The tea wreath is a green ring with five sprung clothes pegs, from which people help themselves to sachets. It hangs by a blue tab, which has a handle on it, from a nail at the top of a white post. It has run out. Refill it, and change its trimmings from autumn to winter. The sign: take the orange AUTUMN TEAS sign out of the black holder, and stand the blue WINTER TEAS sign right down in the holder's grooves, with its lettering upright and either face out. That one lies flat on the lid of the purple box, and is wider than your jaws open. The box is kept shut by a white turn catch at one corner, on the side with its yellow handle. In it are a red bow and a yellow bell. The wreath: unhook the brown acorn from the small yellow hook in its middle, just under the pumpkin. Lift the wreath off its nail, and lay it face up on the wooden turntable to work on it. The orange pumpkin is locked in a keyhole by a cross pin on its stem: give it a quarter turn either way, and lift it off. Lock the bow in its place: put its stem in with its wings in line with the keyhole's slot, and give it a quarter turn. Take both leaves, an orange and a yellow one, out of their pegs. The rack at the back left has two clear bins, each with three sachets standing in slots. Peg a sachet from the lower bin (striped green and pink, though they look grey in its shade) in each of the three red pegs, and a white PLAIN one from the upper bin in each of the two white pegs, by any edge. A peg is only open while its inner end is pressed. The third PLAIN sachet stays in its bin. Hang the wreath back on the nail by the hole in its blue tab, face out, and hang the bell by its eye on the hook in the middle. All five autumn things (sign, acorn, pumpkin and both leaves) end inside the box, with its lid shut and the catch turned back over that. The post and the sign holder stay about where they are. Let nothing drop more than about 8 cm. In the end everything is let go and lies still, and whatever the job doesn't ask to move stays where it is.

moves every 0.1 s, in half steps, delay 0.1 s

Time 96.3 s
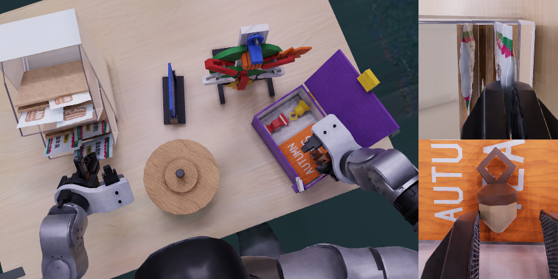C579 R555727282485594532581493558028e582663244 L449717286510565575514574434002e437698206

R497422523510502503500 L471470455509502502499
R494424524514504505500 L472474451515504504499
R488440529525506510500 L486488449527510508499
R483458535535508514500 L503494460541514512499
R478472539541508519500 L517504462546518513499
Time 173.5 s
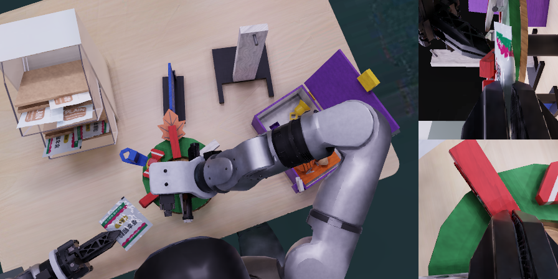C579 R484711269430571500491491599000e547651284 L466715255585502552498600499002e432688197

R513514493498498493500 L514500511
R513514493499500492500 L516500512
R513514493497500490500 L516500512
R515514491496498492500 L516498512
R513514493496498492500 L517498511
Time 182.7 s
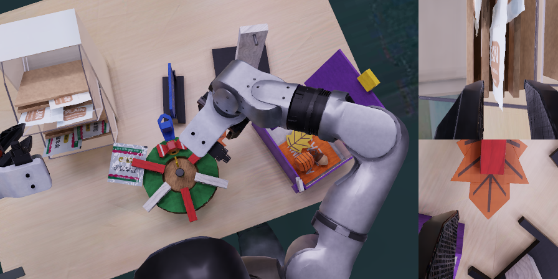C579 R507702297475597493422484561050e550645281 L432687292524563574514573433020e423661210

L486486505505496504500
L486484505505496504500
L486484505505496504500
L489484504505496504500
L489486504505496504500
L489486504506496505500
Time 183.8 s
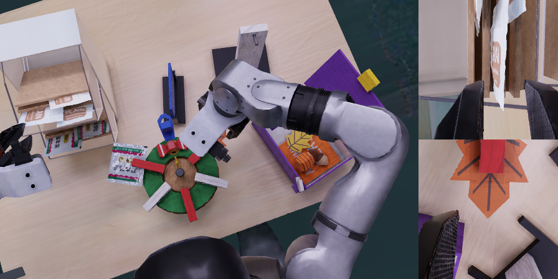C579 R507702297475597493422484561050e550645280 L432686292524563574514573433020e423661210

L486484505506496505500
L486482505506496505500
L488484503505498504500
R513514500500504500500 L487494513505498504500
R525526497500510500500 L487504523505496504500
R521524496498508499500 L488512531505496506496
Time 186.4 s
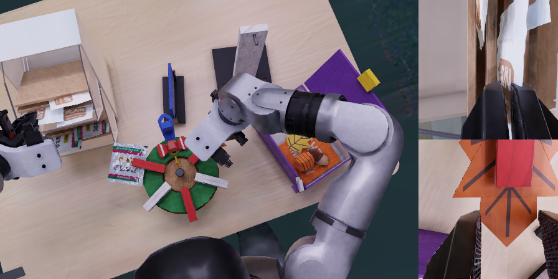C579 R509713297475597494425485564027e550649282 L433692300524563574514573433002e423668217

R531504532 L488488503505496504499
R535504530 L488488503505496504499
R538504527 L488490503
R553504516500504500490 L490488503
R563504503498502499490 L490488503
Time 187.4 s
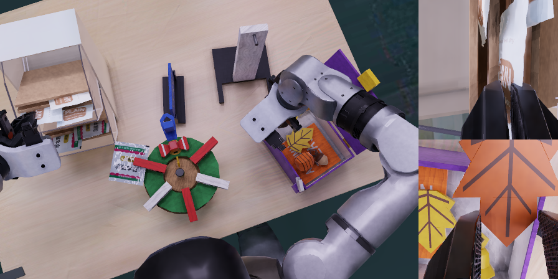C579 R534714302476597494432488572027e564651274 L432692300523562575514574434002e423668217

R578504484492510497490 L493492502
R581518484492512497490 L496494502
R572530482491512495490 L496494502
R551528486494508498490 L496494502
R525536491 L496494502
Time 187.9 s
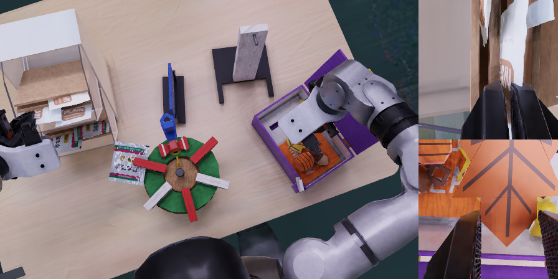C579 R550715300478597493438492578027e569651268 L432692300523562575514574434002e423668217

R509542495 L496494502
R503546492 L496494502
R502538494 L496494502
R505532494 L496494502
R505528494 L496494502
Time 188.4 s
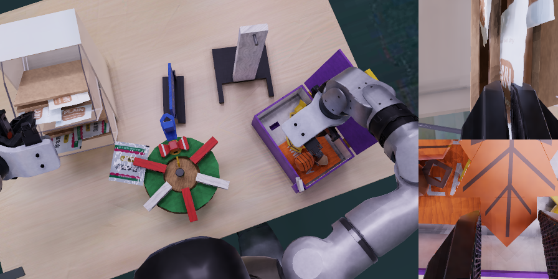C579 R551722300478597493439492579027e568653270 L432692300523562575514574434002e423668217

R503524492 L496494502
R503522492 L496494502
R505520491 L496494502
R505520491 L496494502
R505520491 L496496502
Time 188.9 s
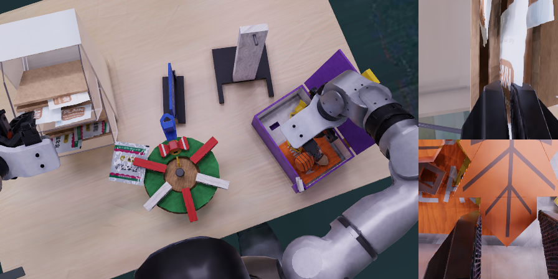C579 R551726300477597493439491579027e568655271 L432691300522562575514574434002e423668217

R505516491 L496496502
R505512491 L497496500
R505508491
R505508491
R506508489
R504508488
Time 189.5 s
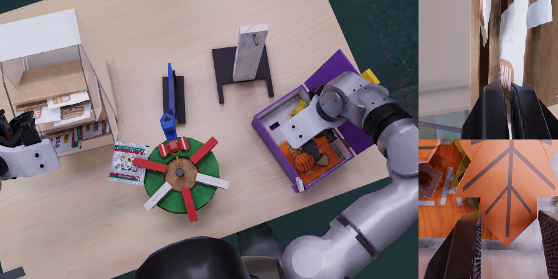C579 R551727301477597494439491579027e567656272 L432691300522562575514574435002e423668217

R504508488
R504508488
R503508490
R504508488
R504508488
R504508488
R504508488
R504508488
R504508488
R504508488
R503506492
R502502497
hold
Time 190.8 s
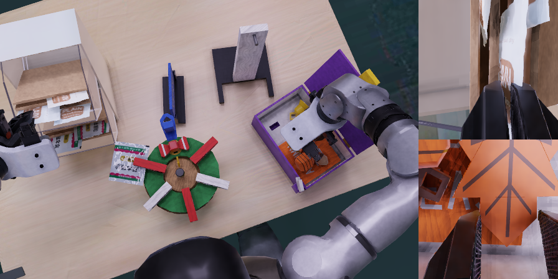C579 R551728299478597492439492579027e567656272 L432691300522562575513575435002e423668217

hold
R501500498497498500514 L501502496
R501502498497500500512 L503504490
R500472500500500500509 L504492478
R500440500 L508482470
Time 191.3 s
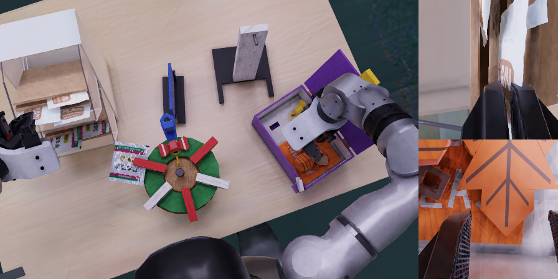C579 R552728299478597492439493579037e567656271 L432691299522561576513575436002e423667216

R497438500 L507480475
R478440493496502505500 L509476472
R461438488491504508500 L510472467
R466448492494506508500 L508478473
R450464487491508511493 L505482474498504496499
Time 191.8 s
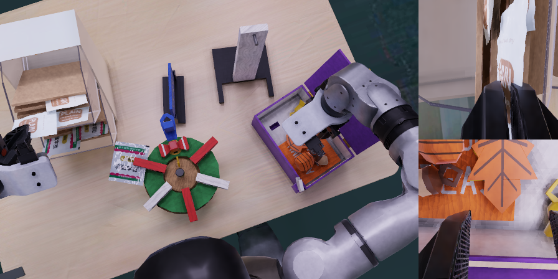C579 R550715299477597491440493580038e569651268 L431685293520561576513576436002e424660209

R436472481487512513493 L507482468499510494499
R417470479485514516500 L501478460501510496499
R414470477485514516494 L513492467509518492499
R413470476487514517494 L528510474515526487499
R416468475487514517500 L529538472515530481499
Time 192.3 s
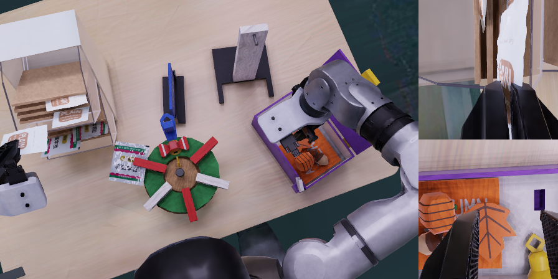C579 R537710294468593484448496585028e568650269 L432681286524560577509577437002e428646204

R415470472487516517493 L520554465509528489499
R414472471488516519494 L520556465509528489499
R416474468489516517500e490508513 L519558462507526490499
R417476466494518518493e491508511 L521556463507526490499
R416474465498518519493 L519554462507528490499
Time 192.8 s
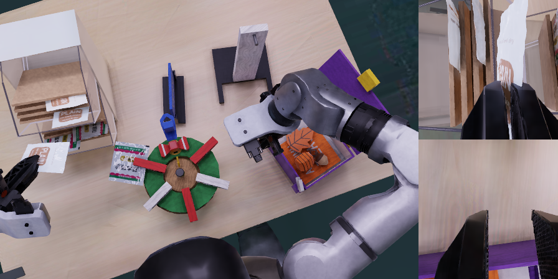C579 R520706288456587480459500591019e565649272 L437688281544547576503584446002e426651204

R417472464501518518500 L521554463507528490499
R419480458499518517495 L521552460506526492499
R421482455499520517495 L525552458508526493499
R424484454499520517500 L527548458509526492499
R425484453499520517500 L531546456512526491499
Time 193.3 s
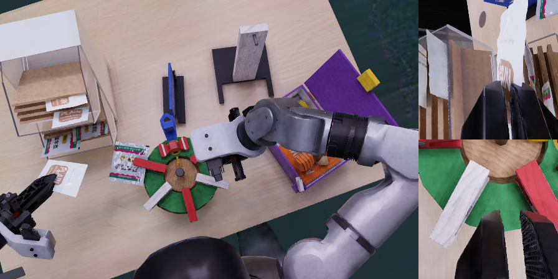C579 R503703279443581488474496596008e562650275 L442697275560537571498589455002e424661204

R425484453502520517500 L534544456512526494499
R425484453502522517500 L535542454514526495499
R440506464500516513493e461532531 L545540449519526495499
R453528476498510509493e464546528 L554540440523526493499
R469524491502506507500 L544530453516522495499e512534481
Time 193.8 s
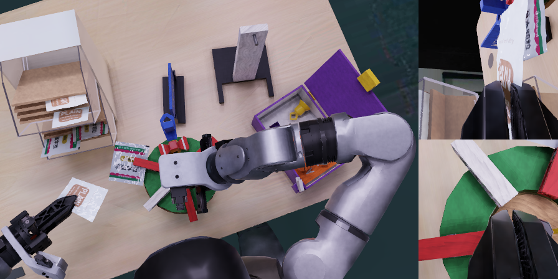C579 R489704269434575496488494599000e555652280 L450704267573524564496595470002e425673203

R482506504506502505500 L544524456520522497499e512526481
R489494504 L547528453517520498499
R493496500 L553532450518518493499
R494496498 L536520467511512496499
R496496499 L530516470508512496499
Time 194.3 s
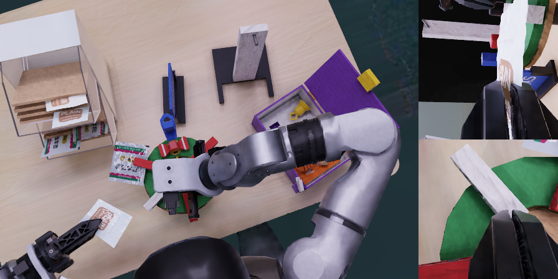C579 R487707268433575498490493599000e552657282 L459708258582511557495599487002e428681198

R496496499 L529516472506510495499
R496496499 L533518470506510495499
R496496499 L530516475504510495499e506504489
R496496499 L526514477504508495499e503500492
R496496499 L524514478499508494499
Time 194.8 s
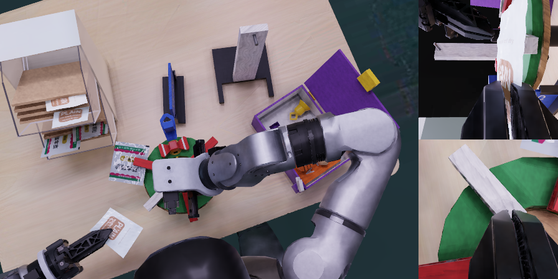C579 R487707269433574499490493599000e552657282 L463709255585506553495600496002e430683196

R496496499 L524514478499506494499
R496496499 L523512480498506493499
R497496498 L521512479498506493499
R496496499 L523512480498506493499
R497496498 L519512482496504495499
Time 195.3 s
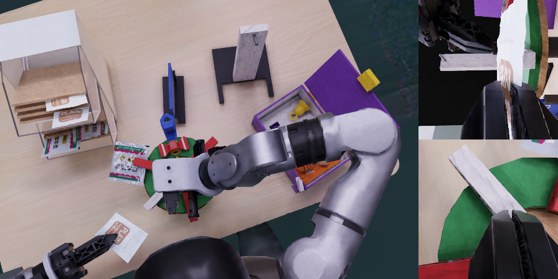C579 R487707269433574499490493599000e552657282 L465710253586504550495600501002e430683195

R496496499 L518510486495504494499
R497496498 L515508487495502494499
R497496498 L514508488493502492499
R497496498 L514508488492502494499
R497496498 L513508490492502494499
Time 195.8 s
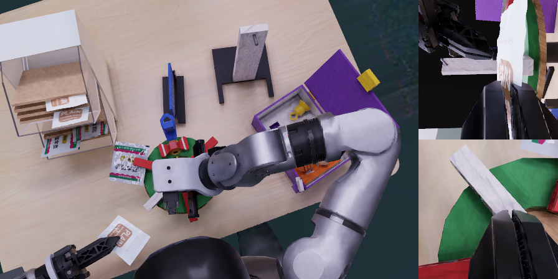C579 R487707269433574499490493599000e552657282 L466710252587503550496600502002e431683194

R496496499 L513508490492502494499
R497496498 L513508490492502494499
R498496499 L513508490492502494499
R498496499 L513508490492502494499
R498496499 L513508490492502494499
L513508490494502495499
L510504490495502494499
R497496500 L508502493
L506502495
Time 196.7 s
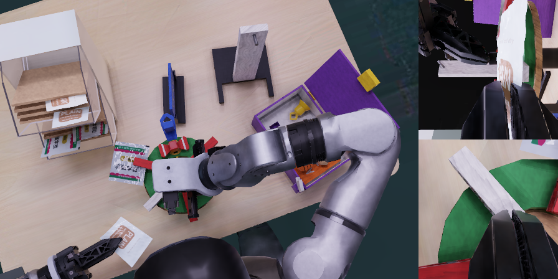C579 R486706269433574499490493599000e552657282 L467711251587503549497600500002e431684194

L505502496
L505502496
L504502495
L502502497
L502502497
L505504496
L505504496
L505504496
L504504495
L504504495
L491504511497510500499
L483502525497518500499
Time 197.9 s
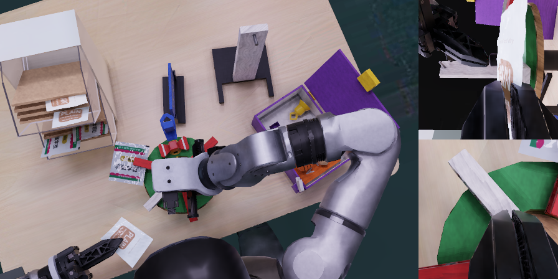C579 R486706269433574499490492599000e552657282 L467710252588502548498600500002e431684195

L485506519494516501499
R497508498 L495526504490510500499
R495516494 L502536497491506498499
R495518494 L506536502496504499499
R500516497 L504526498e496498515
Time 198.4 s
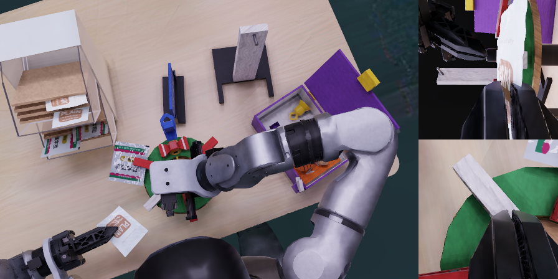C579 R485707268432573498489492599000e551657283 L465712256591502540498600500002e429686204

R502510501 L502514497e494492508
R503514500 L502504497
R504518498 L504502498
R505520496
R504516498
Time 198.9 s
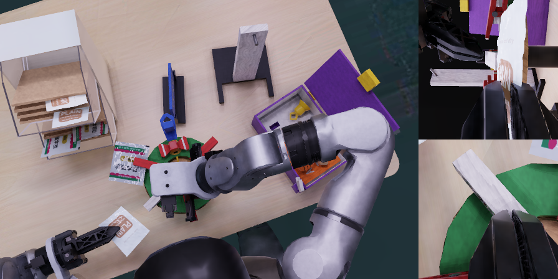C579 R485709268432573498489492599000e551659283 L465715256592502540498600499002e428686205

R504516498
R507520498 Le494488505
R510524497 Le492486507
R509524495
R509520495 L502502497
